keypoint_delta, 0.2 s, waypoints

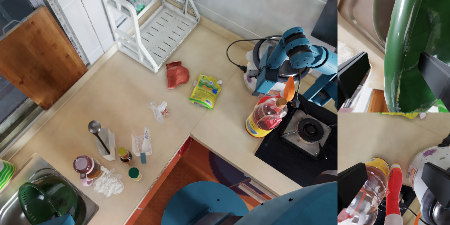R 352 845 466, 0 100 1, 27 -1 96, 72. L -410 1017 -5, 1 85 53, -93 20 -30, 64. Camera 1074, 0 92 38, 100 0 0

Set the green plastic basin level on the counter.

R502502500499500499500500499 L500500500560486523440512484
